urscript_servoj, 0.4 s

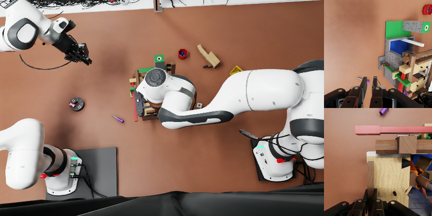R joints 95 14 -24 -116 5 129 -27, 191 32 187, 2 -1 -100, 100 8 2, 11. L joints -91 -45 75 -134 12 118 -27, 428 351 272, -20 -50 -84, 6 -86 50, 15. Camera -165 28 1171, 35 -1 -94, -6 -100 -1
servoj([1.6547, 0.2509, -0.4220, -2.0233, 0.0876, 2.2581, -0.4625]) # right
rq_move(223) # right
servoj([-1.5863, -0.7813, 1.3168, -2.3459, 0.2094, 2.0617, -0.4693]) # left
rq_move(212) # left

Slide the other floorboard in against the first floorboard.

servoj([1.6493, 0.2503, -0.4153, -2.0280, 0.0888, 2.2653, -0.4630]) # right
rq_move(254) # right
rq_move(211) # left
